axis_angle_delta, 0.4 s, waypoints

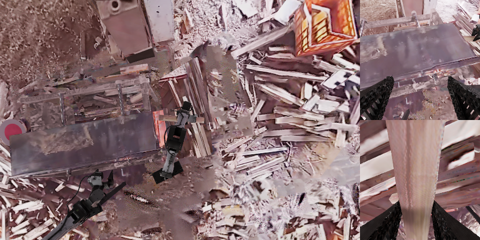R 302 -581 107, -1 0 -100, -87 50 0, 46. L 192 8 397, 68 -38 -62, -50 -87 0, 88. Camera 160 -487 1497, 11 -5 -99, -44 -90 0

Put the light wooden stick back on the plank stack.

right position: 0.2 1.1 -4.1; rotation: 0.92 -0.17 0.36 0.8; gripper: 0.1
left gripper: 8.8
